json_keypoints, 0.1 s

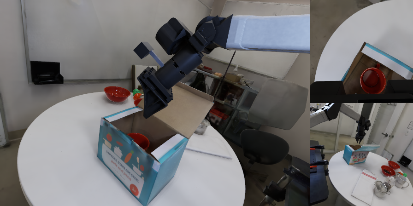R 559 129 220, 43 35 -83, 62 -78 -2, 21. Camera 321 420 419, 56 -72 -40, -70 -68 24
{"arm": {"points": [508.2, 86.9, 319.5, 546.5, 145.5, 219.9, 572.0, 113.4, 219.2]}}

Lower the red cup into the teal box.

{"done": true}
